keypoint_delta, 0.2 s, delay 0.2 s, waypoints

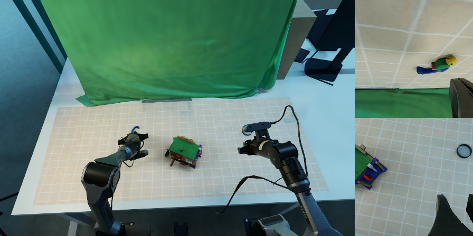R 263 759 387, -13 82 56, 97 0 22, 26. L -243 971 546, -21 73 66, -96 -3 -27, 0. Camera 1027, -2 83 56, 100 2 0

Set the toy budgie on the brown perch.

R499500499502500501502500500 L498507507497499501497499501
